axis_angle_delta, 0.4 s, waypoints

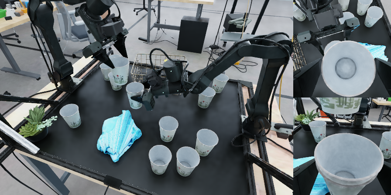R -56 29 142, -11 94 -33, 99 12 1, 72. L -73 84 289, -12 -57 -81, -98 19 1, 75. Camera -550 -184 593, 70 24 -67, 32 -95 0

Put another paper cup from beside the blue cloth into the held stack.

right position: 0.0 0.0 0.0; gripper: 7.0
left position: 1.4 -5.2 -3.0; rotation: -0.01 -0.04 1.00 3.3; gripper: 7.2
